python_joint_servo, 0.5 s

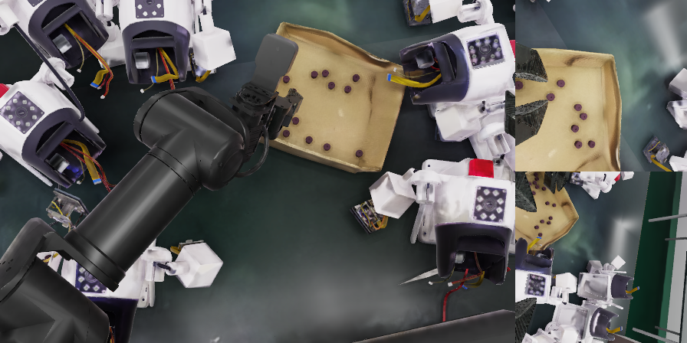R joints 19 -9 -26 -154 18 72 58, 378 -329 356, 78 22 -58, 28 -96 1, 95. L joints -36 13 -59 -72 47 43 17, 506 -55 74, 49 -35 -80, -58 -82 1, 23. Camera 169 44 996, 21 -4 -98, -16 -99 0
right.servo_j([0.329, -0.150, -0.459, -2.694, 0.307, 1.263, 1.016])
right.gripper.move(0.095)
left.servo_j([-0.635, 0.221, -1.032, -1.262, 0.824, 0.752, 0.302])
left.gripper.move(0.023)

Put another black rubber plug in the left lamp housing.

left.servo_j([-0.654, 0.130, -1.057, -1.088, 0.771, 0.661, 0.260])
left.gripper.move(0.024)
